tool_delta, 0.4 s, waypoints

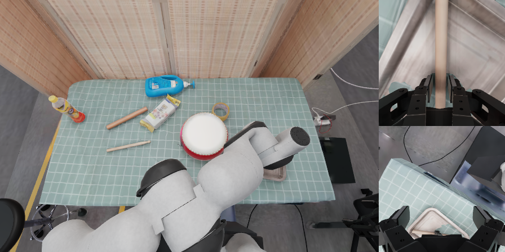R 486 568 -44, -5 100 0, -85 -4 -53, 85. L 352 851 183, 0 100 0, 35 0 -94, 23. Camera 876, -1 92 39, 100 1 0

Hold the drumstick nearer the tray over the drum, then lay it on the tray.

R500500500500500500500 L499500453500500500539
